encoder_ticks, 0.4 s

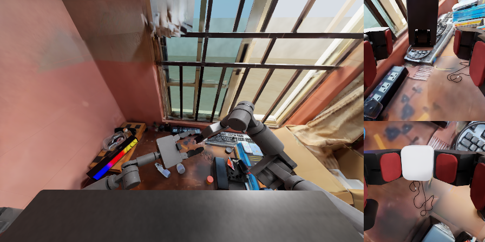R joints 149 -94 44 85 32 -105 -150, 630 -173 147, 37 17 -91, 42 -91 0, 7. L joints -90 -82 150 -102 2 19 17, 577 -107 187, 51 -83 -24, -82 -37 -44, 106. Torso joints 582. Base. Head 0 43. Camera 134 -1 795, 73 0 -68, 0 -100 0
3744,979,2552,3017,2411,851,338,7,1021,1119,3753,885,2073,2266,2247,106,582,0,0,2048,2048,2537

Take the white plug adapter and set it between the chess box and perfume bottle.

3744,979,2552,3017,2411,851,338,0,1006,1091,3751,927,2068,2259,2252,106,582,0,0,2048,2048,2536
